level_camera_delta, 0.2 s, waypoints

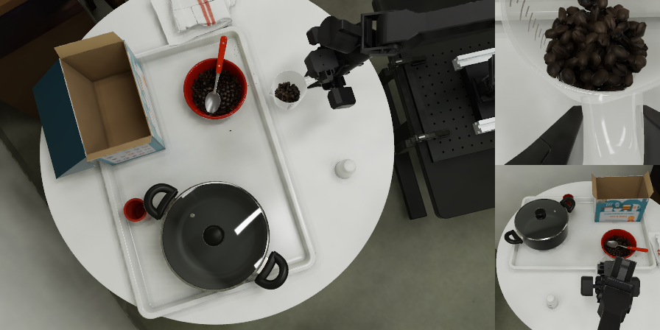R 142 1005 350, -53 83 -16, -29 0 96, 18. Camera 1138, -1 99 15, 100 1 0

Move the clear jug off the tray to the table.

R532512552499521500482
